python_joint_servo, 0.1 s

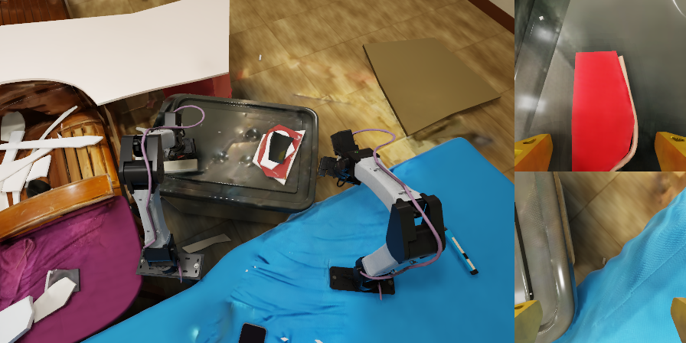R joints 18 93 62 -42 10 27, 339 -231 138, 34 -8 -94, -19 -98 1, 87. L joints 7 124 74 -19 -4 -10, 455 374 19, 36 11 -93, 29 -96 0, 69. Camera -141 21 1029, 46 3 -89, 8 -100 1
right.servo_j([0.311, 1.615, 1.090, -0.733, 0.175, 0.469])
right.gripper.move(0.087)
left.servo_j([0.114, 2.157, 1.295, -0.329, -0.071, -0.168])
left.gripper.move(0.069)

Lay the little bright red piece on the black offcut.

right.gripper.move(0.088)
left.servo_j([0.116, 2.193, 1.336, -0.336, -0.075, -0.175])
left.gripper.move(0.068)
